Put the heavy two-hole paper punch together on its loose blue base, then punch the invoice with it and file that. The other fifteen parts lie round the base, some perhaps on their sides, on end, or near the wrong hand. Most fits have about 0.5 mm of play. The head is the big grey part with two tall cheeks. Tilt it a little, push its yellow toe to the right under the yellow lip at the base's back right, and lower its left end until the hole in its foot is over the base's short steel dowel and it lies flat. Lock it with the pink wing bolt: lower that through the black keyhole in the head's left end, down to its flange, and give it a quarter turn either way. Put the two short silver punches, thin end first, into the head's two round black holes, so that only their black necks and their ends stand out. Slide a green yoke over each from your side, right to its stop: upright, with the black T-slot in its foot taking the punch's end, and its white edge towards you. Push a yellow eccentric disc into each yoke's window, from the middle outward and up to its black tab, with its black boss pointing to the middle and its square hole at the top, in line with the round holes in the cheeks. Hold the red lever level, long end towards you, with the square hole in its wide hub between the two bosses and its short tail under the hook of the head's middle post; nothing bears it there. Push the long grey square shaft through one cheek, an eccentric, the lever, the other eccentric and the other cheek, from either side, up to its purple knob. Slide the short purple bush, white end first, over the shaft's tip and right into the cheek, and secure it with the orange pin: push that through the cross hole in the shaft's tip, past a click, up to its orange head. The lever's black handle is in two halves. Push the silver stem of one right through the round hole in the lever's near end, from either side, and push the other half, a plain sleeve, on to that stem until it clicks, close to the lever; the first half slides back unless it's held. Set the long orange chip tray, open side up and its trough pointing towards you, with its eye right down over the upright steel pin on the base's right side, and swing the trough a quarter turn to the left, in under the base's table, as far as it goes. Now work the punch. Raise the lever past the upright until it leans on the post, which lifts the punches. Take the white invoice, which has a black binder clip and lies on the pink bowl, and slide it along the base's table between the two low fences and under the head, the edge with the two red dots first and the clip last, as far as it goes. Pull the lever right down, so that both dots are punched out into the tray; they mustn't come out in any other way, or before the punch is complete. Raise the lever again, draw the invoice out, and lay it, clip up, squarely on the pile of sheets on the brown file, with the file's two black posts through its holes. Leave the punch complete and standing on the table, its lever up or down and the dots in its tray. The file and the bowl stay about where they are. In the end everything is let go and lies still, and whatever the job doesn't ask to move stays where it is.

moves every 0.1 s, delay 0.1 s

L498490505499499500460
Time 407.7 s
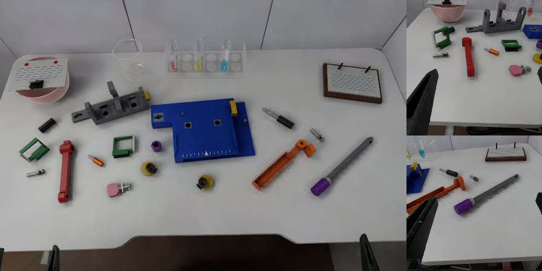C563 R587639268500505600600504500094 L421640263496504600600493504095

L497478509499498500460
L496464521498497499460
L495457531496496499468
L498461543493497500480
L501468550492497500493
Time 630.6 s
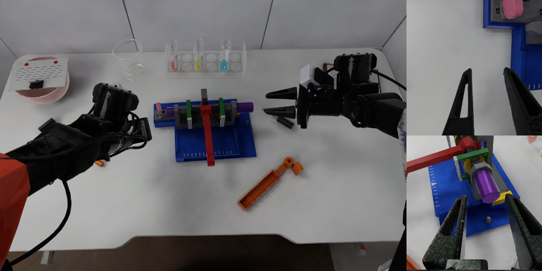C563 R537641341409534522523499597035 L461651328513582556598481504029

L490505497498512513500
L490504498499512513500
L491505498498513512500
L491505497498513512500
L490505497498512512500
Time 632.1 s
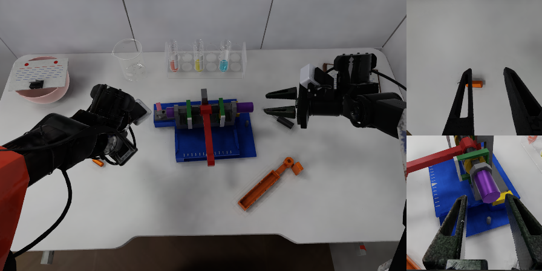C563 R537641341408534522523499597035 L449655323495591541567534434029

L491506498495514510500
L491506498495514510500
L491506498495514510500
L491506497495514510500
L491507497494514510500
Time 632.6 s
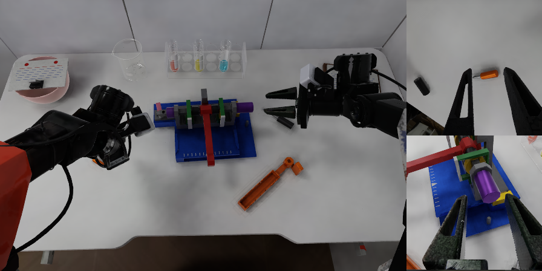C563 R537641341408534522523499597035 L446657321489592536540538417029

L491507497494514510500
L491507497494514510500
L491507497493514509500
L491507497493514509500
L491507498493514509500
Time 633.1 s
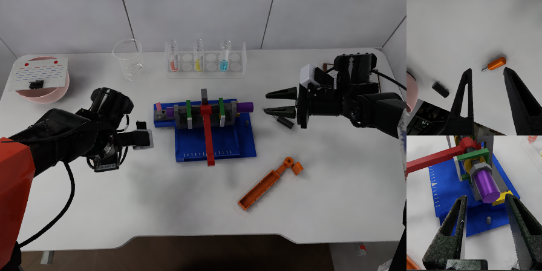C563 R537641341408534522523499597035 L442659320483594531510532406029

L491507497493515508500
L491507497493515508500
L490507497493514508500
L491507496492514508500
L491508495491514508500
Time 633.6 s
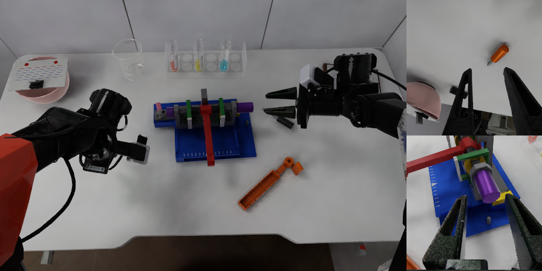C563 R537641341408534522523499597035 L439661318478594525479521404029

L491508496491514508500
L492508497492513507500
L494506498495508505500
L494506497495508504500
L493505497493512505500
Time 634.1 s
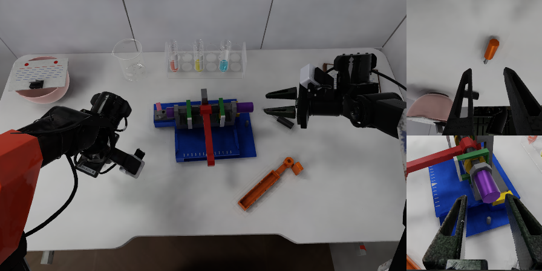C563 R537641341408534522523499597035 L436664317474594520458508410029

L493505497494509505500
L494505498495506504500
L496505498495507503500
L497504499497504502500
L497503499
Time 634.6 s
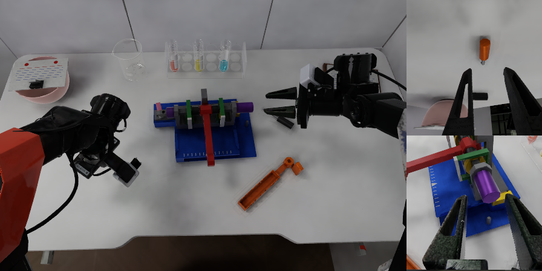C563 R537641341408534522523499597035 L434665316471594517445499416029

L498502499
L498501499
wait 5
L500504501
L500508502
L499513503
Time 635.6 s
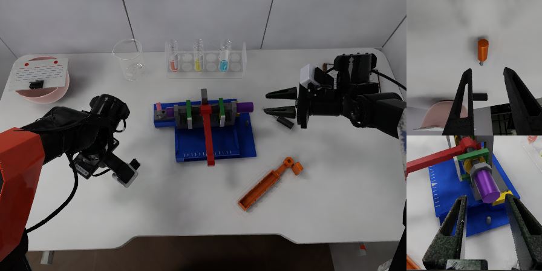C563 R537641341408534522523499597035 L434666316471594517446498416029

L498515503
L497514502
L498511501
L498509501
L499509501
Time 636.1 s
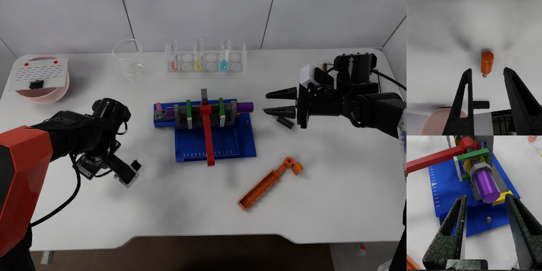C563 R537641341408534522523499597035 L433671317471594517446498416029

L498509500
L499507500
L499505500
L500505501
L500504500499500499477
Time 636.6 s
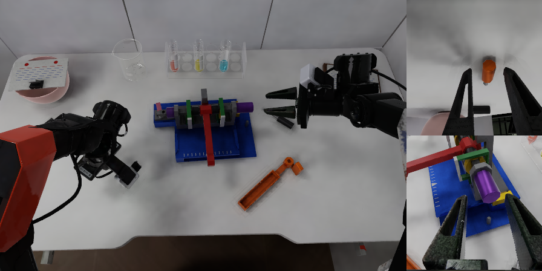C563 R537641341408534522523499597035 L432674318470594517446498416029

L500502499499500499477
L500501500500500500489
L500501500500500500495
L501501499500500500495
L501501499500500500495
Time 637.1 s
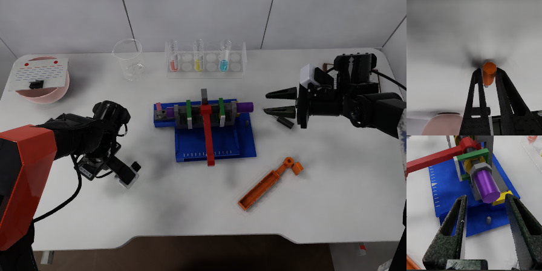C563 R537641341408534522523499597035 L432674318471594516446498416011

hold
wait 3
L500493500
L500485500500499499490
L506478501500498494490
L511473501500496489490
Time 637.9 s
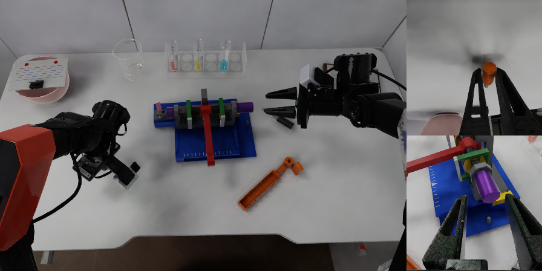C563 R537641341408534522523499597035 L433672316473595513446496416011

L514473501499495486490
L515475501498494484490
L516478501497493483490
L515480501497493482490
L515481502497493482490
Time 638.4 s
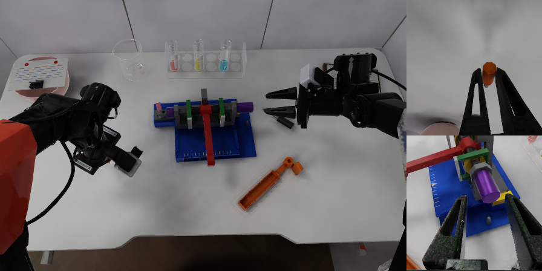C563 R537641341408534522523499597035 L442662315500600506455505411011

L514481503497493483490
L515481505497493483490
L515482505496493483490
L515483507496493483490
L514484508496494483490
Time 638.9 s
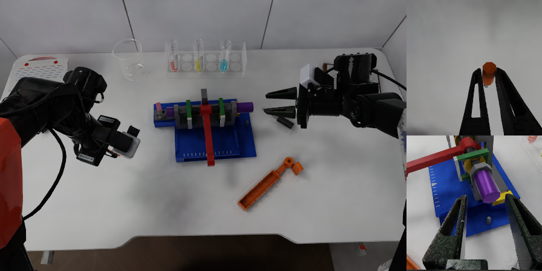C563 R537641341408534522523499597035 L451654316531595501468511406011

L514485510496494483490
L514486511496493483490
L515487513496493483490
L515487514495493483490
L515487517495494483490
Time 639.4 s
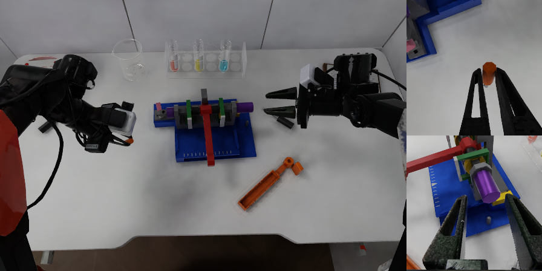C563 R537641341408534522523499597035 L460646321559581499482513402011

L515488518495494484490
L515490520495493484490
L516491520495494483490
L516490522496494483490
L515490522496494483490
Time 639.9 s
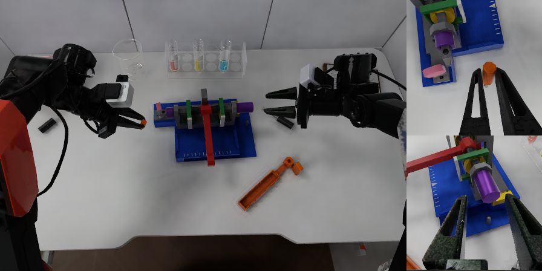C563 R537641341408534522523499597035 L468640330581559501496507400011

L514492521496495484490
L512493518497496487490
L510495514498496490490
L506496508499498494490
L505496505500499495490
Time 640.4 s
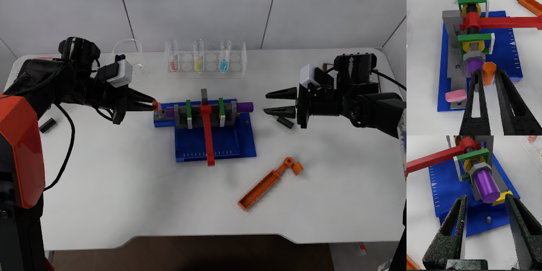C563 R537641341408534522523499597035 L473638338591542505504502400011

L506494507500498494490
L506496506500498494490
L506495504500499495490
L505494502501500497490
L503497500
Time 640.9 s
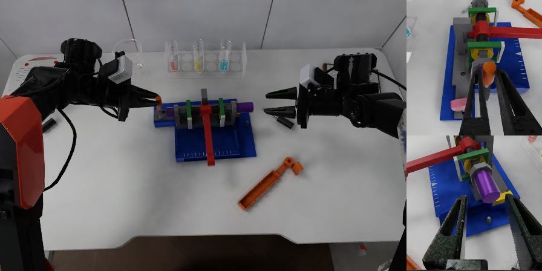C563 R537641341408534522523499597035 L475637341594534507508500400011

L502501499
L502502499500500499490
L502500500
L502497499
L502495499
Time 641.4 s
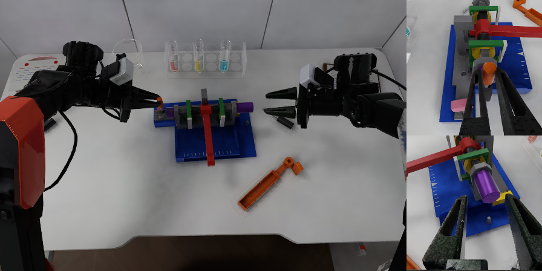C563 R537641341408534522523499597035 L475639341594534507508500400011

L502496499
L502495499
L502495499
L501496499
L501497499
L500498500
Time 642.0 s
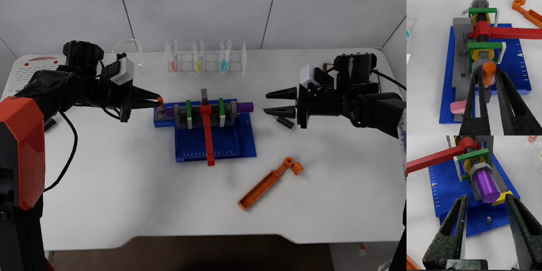C563 R537641341408534522523499597035 L476638341594533507508500400011

hold
hold
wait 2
L499500499502500500490
L499500498503500501490
L499501498504500501490
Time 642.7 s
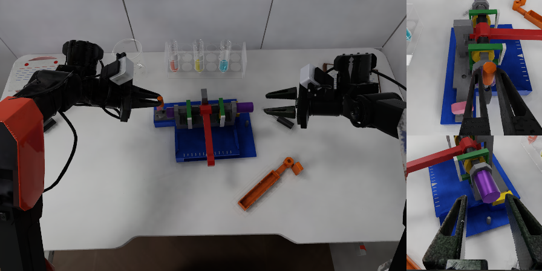C563 R537641341408534522523499597035 L476638341594533507507501400011

L499501498505499501490
L499504499
L499505499
L500504500
L499506500
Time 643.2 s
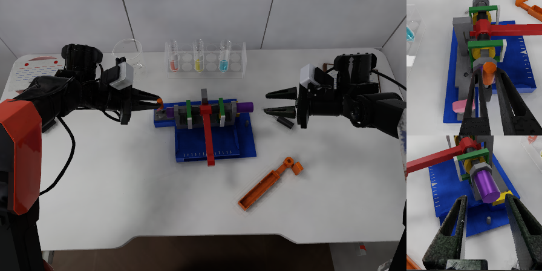C563 R537641341408534522523499597035 L475640341594533510508506401011

L498507500499500500490
L498508500
L498509501
L498511501
L498512501
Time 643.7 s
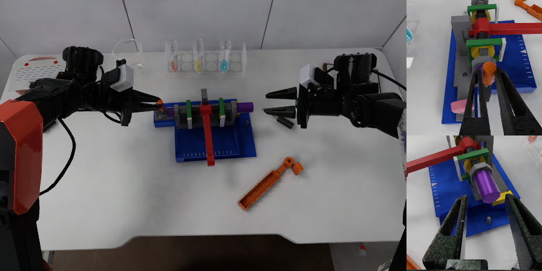C563 R537641341408534522523499597035 L476641340594532509507507401011

L498513501
L498514501
L498513501
L498511501
L498508501
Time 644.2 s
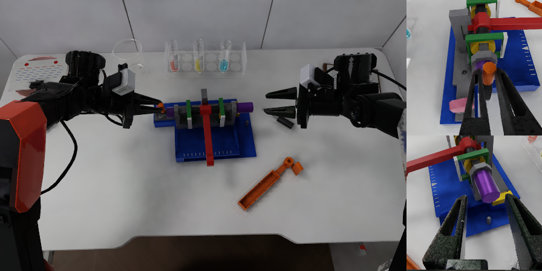C563 R537641341408534522523499597035 L476644340594532509507507400011

L498507501
L498506501
L498505501
L498505501
L498505501
L498503500
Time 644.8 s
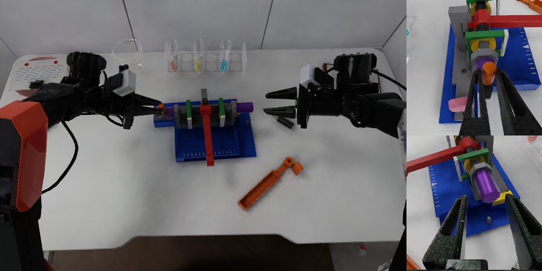C563 R537641341408534522523499597035 L476645341594533509507507400011

L498502500
L499501500
L499501500
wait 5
L499500500500500500514
L499500500500500500510
L500499500500500500507
L503495500
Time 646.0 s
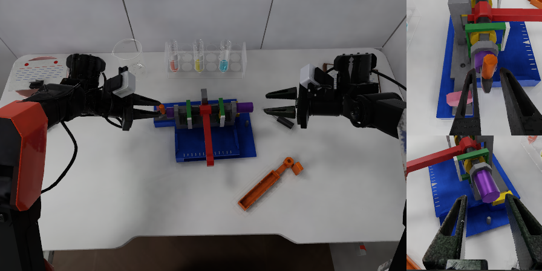C563 R537641341408534522523499597035 L475647341593534510508504400021

L503495500
L503496499
L502496500
L501498500
hold
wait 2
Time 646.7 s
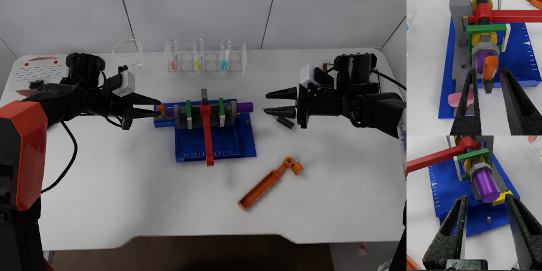C563 R537641341408534522523499597035 L475646341594534510508506400021

R505504501500503498500 L497498499
R509509501499505496500 L492496499
R517517500496509494500 L485494500
R523520501496511492500 L478493501
R526523501495512491500 L479494502499495500500
R526524501495513491500 L482495502498491500500
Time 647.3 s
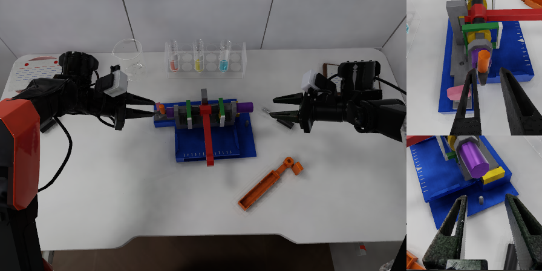C563 R545650343417546533537501593035 L470643340594533509508505400021

R525524501496513492500 L489496499497488500500
R523521500496511493500 L494494499497487500500
R516514499497507495500 L497493497500491500500
R513512500497506496500 L498493497501495500500
R512512500497506496500 L499495499500496500500
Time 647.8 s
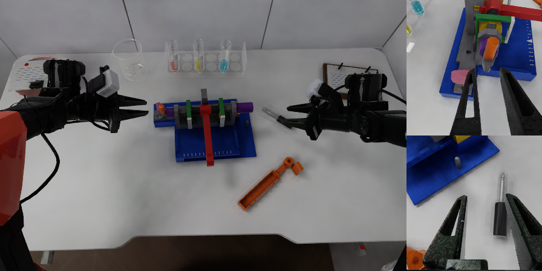C563 R554659344429557542552500586035 L467643340591534523524500403021

R512512500498506496500 L499498500499496501500
R510510500498505497500 L499499499499497501500
R508508499498504497500
R505505500499503498500
R505505499499503499500
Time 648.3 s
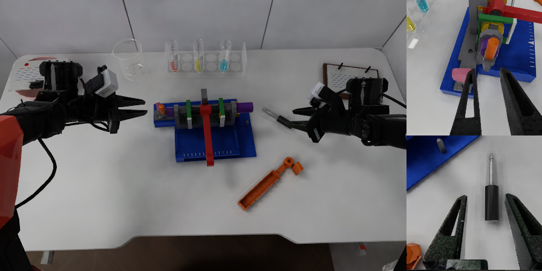C563 R558663344436561546558499582035 L466643340590535526528499404021

R506506499499503499500
R507507499498503498500
R507506500498503498500
R504505500
R502503500
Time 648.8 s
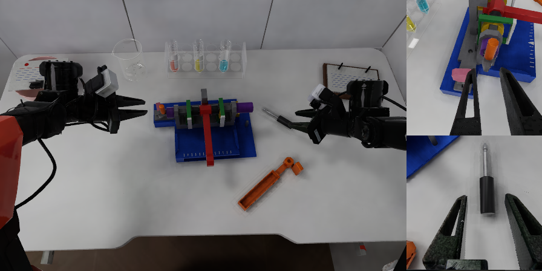C563 R560665345439563548561498579035 L466643339590535526528499404021

R501502499
R501501499
R501501499
R501501499
R501501500
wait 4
R498504501
R496507503
R494512503
R493514503
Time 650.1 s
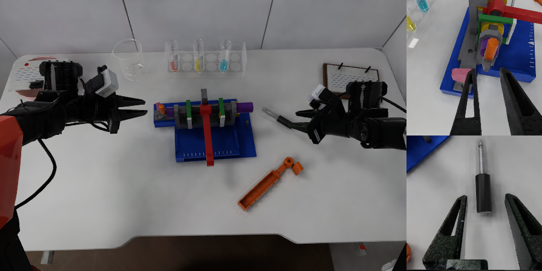C563 R560667346440564549562498578035 L466643339590535526528499404021

R493514503
R495509502
R496507501
R496506502
R495508501
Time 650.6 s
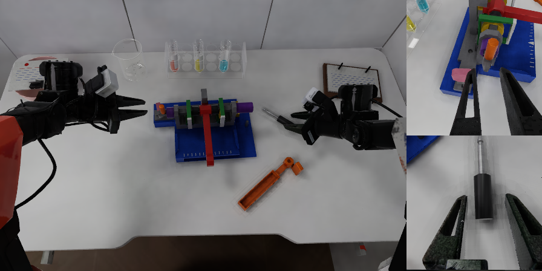C563 R559672347440564549562499578035 L466643339590535526528499404021

R495508501
R495506501
R495505501
R496502500500499499473
R497501500500499499473
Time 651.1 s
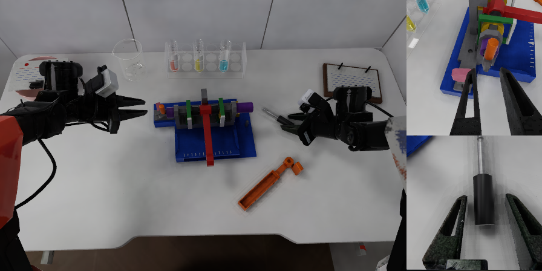C563 R558674348440564548562499578023 L466643339590535526528499404021

R498500500500499500485
R497500499500499500492
R497501499500499500492
R497500499500499500492
R498500499
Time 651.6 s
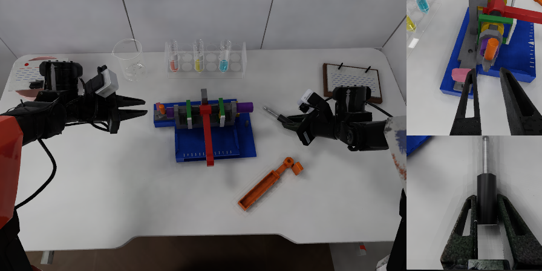C563 R558674348440564548562499578017 L466643339590535526528499404021

hold
hold
hold
R500493500 L489503501500497500514
R500487500 L477507501499495501514
R497483496501497500490 L465510502498493502508
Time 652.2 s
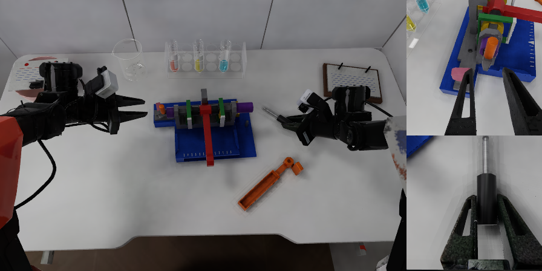C563 R557674347440565546562500579017 L464644339590535527530499404034

R493480495503494500490 L459510504499491502500
R491480493502494500490 L457511504499490502500
R494486496501496500490 L470507502499493501500
R491488492502494500490 L470507503499493501500
R488489487502491500490 L466510503499493502500
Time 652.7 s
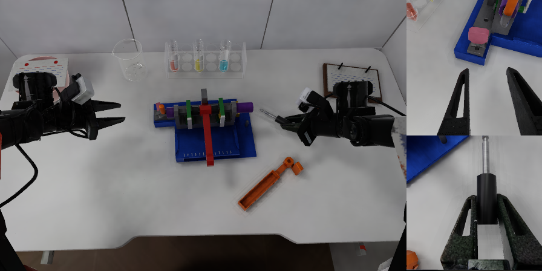C563 R554669343436565541554499584017 L450648339585538536540498408034

R484487483501489501490 L459513503499491502500
R490490489501493501490 L469510503499493501500
R491490490502493500490 L469511502498493501500
R488489486502491500490 L465511503499493502500
R484487483501489500490 L458513503498491502500
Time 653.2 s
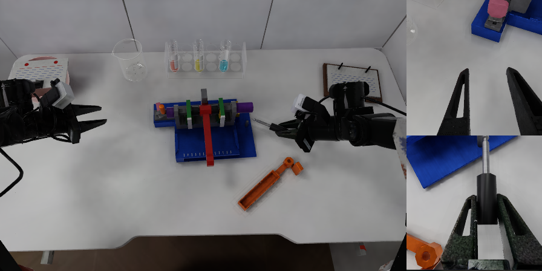C563 R548666335430565530539499592017 L436652340580541544549499413034

R490489491501493500490 L469510503498493501500
R490489491501494500490 L469510503499493501500
R488489487502491500490 L465511503499493502500
R484487483502489501490 L457514502498491502500
R490490491502493501490 L469511502498493501500
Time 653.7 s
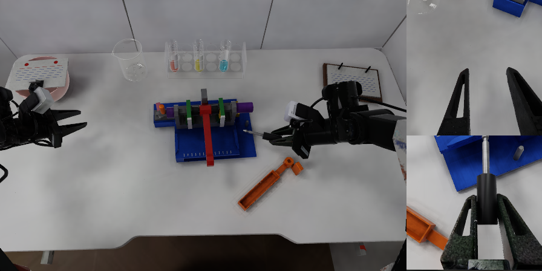C563 R542662327426565519524499597017 L421657340574544552558498419034

R490491490501493500490 L469511502498493501500
R487490486501491500490 L465512502499493501500
R484487483501489501490 L458514502499491502500
R490489490502493501490 L470511501498493501500
R490490491502493500490 L470511501498494501500
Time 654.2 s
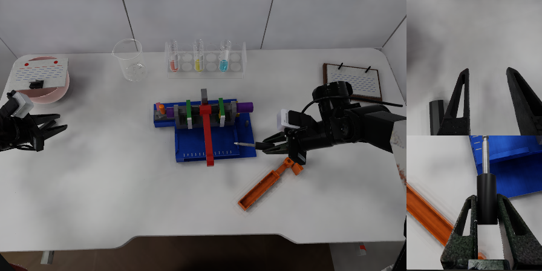C563 R537659320424565508510499600017 L407661340567546558567498425034

R489491488501492500490 L468511501499494501500
R487490487501491500490 L465512501499492501500
R490490490501493500490 L470512500498493501500
R494492495501496501490 L480508500499496500500
R493493496502497501490 L483506500499497500500
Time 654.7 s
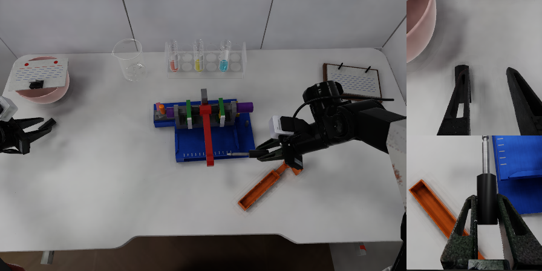C563 R532657315424565498498500600017 L396665340561549563572498431034

R492494495502496501490 L485506500499497501500
R491494494502496500490 L485505500500497501500
R492494496501497500490 L487505500
R493494497501497500490 L487505500500497500500
R495495498 L489504500
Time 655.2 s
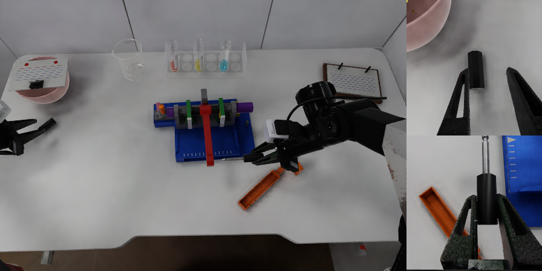C563 R529655312424565494492499600017 L391666341558549564574499433034

R494497499 L492503500
R493498500 L495502499
R495498500 L497501499
R498498500 L497501499
R500498501 L497501499
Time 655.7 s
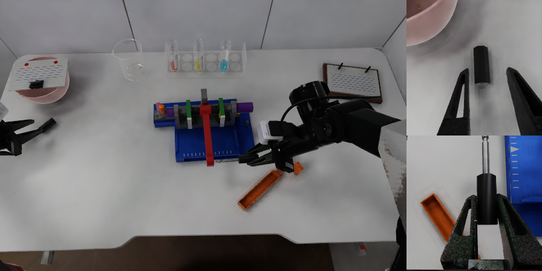C563 R526655311424565494490498600017 L390667341558549565575499434034

R500497501 L497501499
R500497501 L498501500
R501497501
R501498501
hold
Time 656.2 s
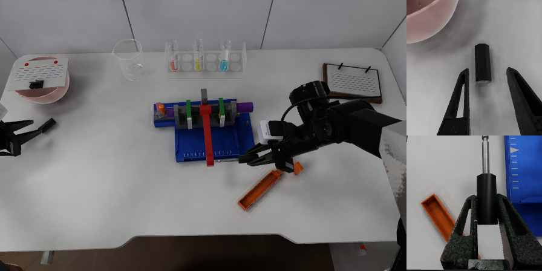C563 R526654311424565494490498600017 L390667340558549565576498435034

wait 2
L502504501
L505507503
L507511506
L508513507
L509512506
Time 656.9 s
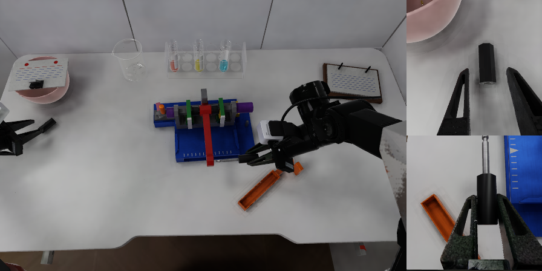C563 R526654311424565494490498600017 L390670342557549566576500435034

L508510504
L507508504
L506508504
L506508504
L506507502
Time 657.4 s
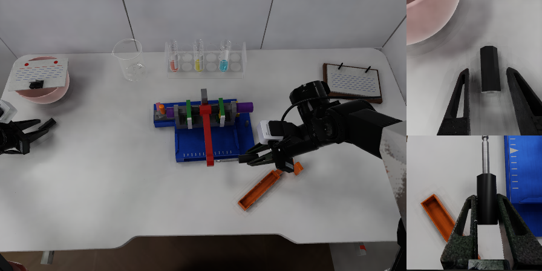C563 R526654311424565494490498600017 L391673344557549566576500435034

L506506502
L505505502
L505504501499500500475
L504502500499500500475
L504501500499501500486
